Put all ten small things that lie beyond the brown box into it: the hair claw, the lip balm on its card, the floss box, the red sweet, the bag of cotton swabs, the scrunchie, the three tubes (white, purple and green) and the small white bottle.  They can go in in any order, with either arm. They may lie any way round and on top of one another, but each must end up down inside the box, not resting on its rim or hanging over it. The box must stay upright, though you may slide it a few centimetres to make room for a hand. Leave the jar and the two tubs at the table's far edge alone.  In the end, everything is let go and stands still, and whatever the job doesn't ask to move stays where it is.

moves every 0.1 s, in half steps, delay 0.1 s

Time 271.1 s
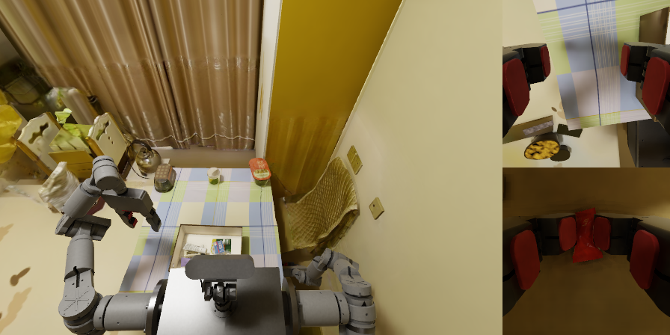C548 R582920387499592540600500503009e601752342 L382757379501600499598499482106e346692345

hold
hold
R498500500500500500506
hold
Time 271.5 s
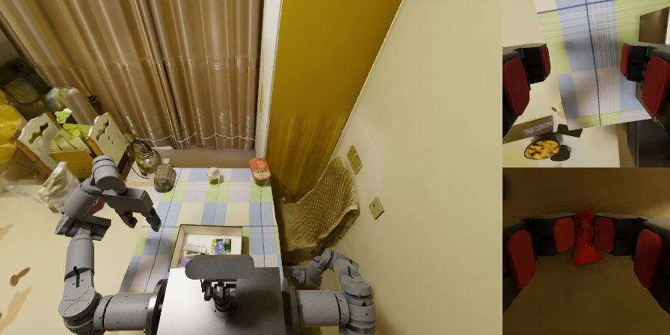C548 R582920387499592540600500503003e601752342 L382757379501600499598499482106e346692345

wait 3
R500494498
R501486496
R502474492500496500500
R501466488
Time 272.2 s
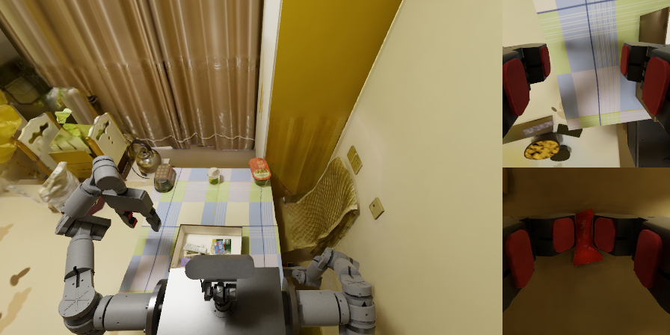C548 R581919385499592539600500504003e602751343 L382757379501600499598499482106e346692345

R503466497500496500500
R503472497
R501486496
R502496500
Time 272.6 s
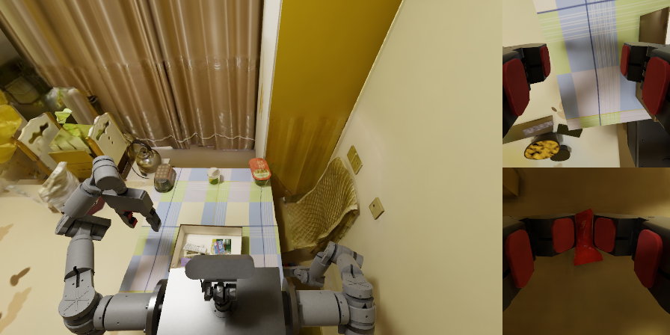C548 R581912383498592539600500506003e605745347 L382757379501600499598499482106e346692345

hold
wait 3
R503492497
R505482495498498500500
R511462488498494500500
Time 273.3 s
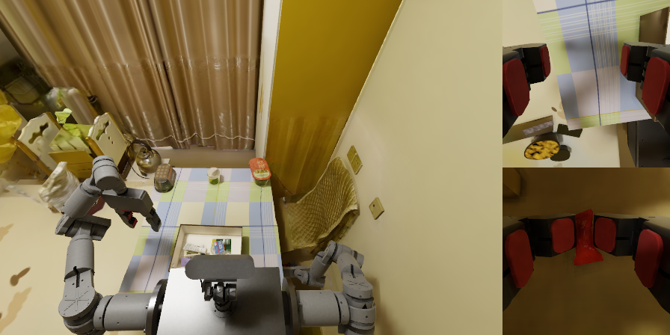C548 R582911382497592539600500507003e606743348 L382757379501600499598499482106e346692345

R517444482498492500500
R523422483498490500500
R522406477496490501500
R517396490496492501500
